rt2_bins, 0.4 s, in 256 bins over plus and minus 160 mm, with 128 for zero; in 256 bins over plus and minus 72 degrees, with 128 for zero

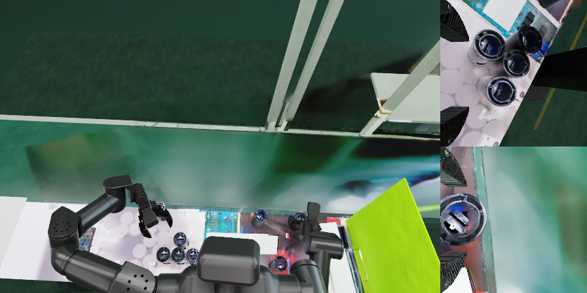R 331 -382 124, 50 -7 -86, -14 -99 0, 85. L 251 286 212, -43 -24 -87, -50 87 0, 86. Camera -4 28 1489, 48 -1 -88, 1 -100 1

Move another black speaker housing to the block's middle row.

0 128 128 128 128 128 128 55 128 128 128 128 128 128 46
